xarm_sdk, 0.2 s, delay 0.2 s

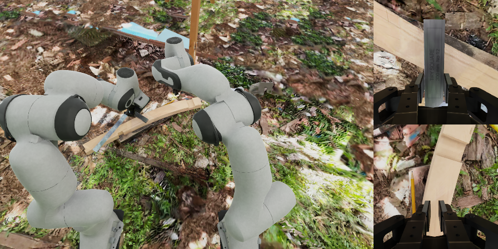R 660 -5 217, 0 0 -100, -81 -59 0, 12. L 547 210 166, 10 6 -99, -85 52 -5, 24. Camera -160 -46 1140, 55 -2 -84, 0 -100 2
right.set_servo_cartesian([659.7, -5.2, 217.2, 179.8, 0.0, -53.7])
right.set_gripper_position(116)
left.set_servo_cartesian([546.7, 210.3, 166.1, -176.9, 5.7, -121.1])
left.set_gripper_position(240)

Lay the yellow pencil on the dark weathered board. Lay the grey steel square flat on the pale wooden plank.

right.set_servo_cartesian([659.7, -5.2, 217.1, 179.7, 0.0, -53.7])
right.set_gripper_position(118)
left.set_servo_cartesian([543.7, 212.0, 149.6, -177.0, 5.8, -121.0])
left.set_gripper_position(2)
